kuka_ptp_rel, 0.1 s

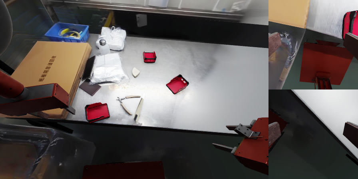R joints 157 -48 -105 -113 80 140 11, 324 -408 75, 24 6 -97, 61 -78 11, 94. L joints -151 -86 139 -97 -57 125 -80, 431 238 92, 3 -2 -100, 16 -99 2, 94. Camera 281 -31 512, 52 -6 -85, -5 -100 5

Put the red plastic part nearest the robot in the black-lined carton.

L: PTP_REL {A1 -2.21, A2 -2.27, A3 4.31, A4 2.20, A5 -0.58, A6 -2.81, A7 -4.63}
